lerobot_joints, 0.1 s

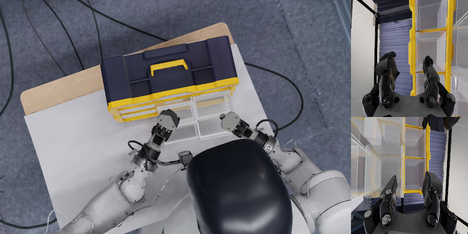R joints -111 -67 78 -89 -174 47 -16, 315 -139 212, 78 60 18, -25 4 97, 57. L joints 57 -48 -7 -96 162 37 -28, 368 17 299, 65 -74 19, 25 -4 -97, 55. Camera 126 90 1815, 15 -5 -99, -34 -94 0
{"right_j1.pos": -111.4, "right_j2.pos": -67.4, "right_j3.pos": 77.7, "right_j4.pos": -89.2, "right_j5.pos": -174.0, "right_j6.pos": 47.2, "right_j7.pos": -16.5, "right_grip.pos": 47, "left_j1.pos": 56.7, "left_j2.pos": -47.6, "left_j3.pos": -6.9, "left_j4.pos": -96.5, "left_j5.pos": 162.3, "left_j6.pos": 37.3, "left_j7.pos": -28.2, "left_grip.pos": 46}

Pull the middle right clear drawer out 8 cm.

{"right_j1.pos": -112.8, "right_j2.pos": -68.1, "right_j3.pos": 77.9, "right_j4.pos": -89.2, "right_j5.pos": -175.0, "right_j6.pos": 49.2, "right_j7.pos": -15.9, "right_grip.pos": 46, "left_j1.pos": 56.6, "left_j2.pos": -47.7, "left_j3.pos": -6.9, "left_j4.pos": -96.4, "left_j5.pos": 162.3, "left_j6.pos": 37.4, "left_j7.pos": -28.1, "left_grip.pos": 46}
